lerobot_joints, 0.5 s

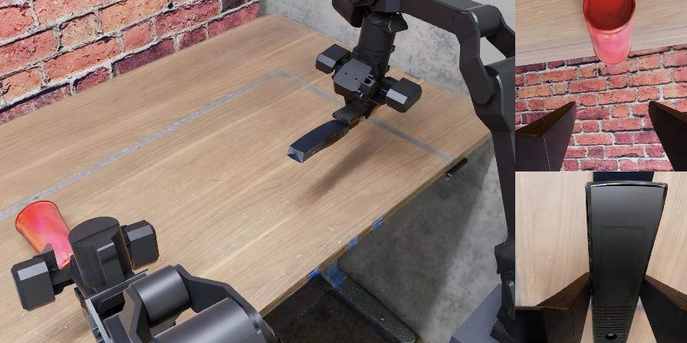R joints -18 122 115 -76 0 -114, 420 -384 133, 12 -4 -99, 99 11 11, 33. L joints -10 109 48 45 -1 -175, 503 164 122, 95 -15 -26, 18 98 10, 60. Camera -78 359 724, 55 -53 -65, -69 -72 0
{"right_j1.pos": -17.6, "right_j2.pos": 122.0, "right_j3.pos": 114.7, "right_j4.pos": -75.9, "right_j5.pos": 0.0, "right_j6.pos": -113.7, "right_grip.pos": 39, "left_j1.pos": -10.0, "left_j2.pos": 109.1, "left_j3.pos": 48.3, "left_j4.pos": 45.4, "left_j5.pos": -0.8, "left_j6.pos": -174.5, "left_grip.pos": 70}

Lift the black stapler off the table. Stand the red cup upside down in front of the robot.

{"right_j1.pos": -17.6, "right_j2.pos": 122.0, "right_j3.pos": 114.7, "right_j4.pos": -75.9, "right_j5.pos": 0.0, "right_j6.pos": -113.7, "right_grip.pos": 0, "left_j1.pos": -9.8, "left_j2.pos": 110.9, "left_j3.pos": 62.9, "left_j4.pos": 18.5, "left_j5.pos": -1.2, "left_j6.pos": -176.0, "left_grip.pos": 100}
